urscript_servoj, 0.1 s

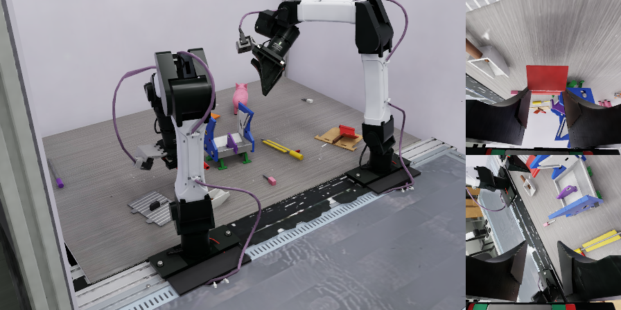R joints 16 101 94 -74 -51 -22, 274 -98 216, -12 77 -62, 62 -43 -65, 46. L joints -18 86 54 -53 9 -106, 242 162 72, 4 -19 -98, 100 -3 5, 49. Camera -726 720 745, 71 -50 -50, -58 -82 0
servoj([0.2767, 1.7631, 1.6442, -1.2922, -0.8835, -0.3784]) # right
rq_move(123) # right
servoj([-0.3105, 1.5049, 0.9483, -0.9267, 0.1626, -1.8569]) # left
rq_move(115) # left

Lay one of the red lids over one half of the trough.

servoj([0.3674, 1.6218, 1.5271, -1.1132, -0.8888, 0.2631]) # right
rq_move(172) # right
servoj([-0.3848, 1.3345, 0.9768, -0.8816, 0.2001, -1.5623]) # left
rq_move(234) # left
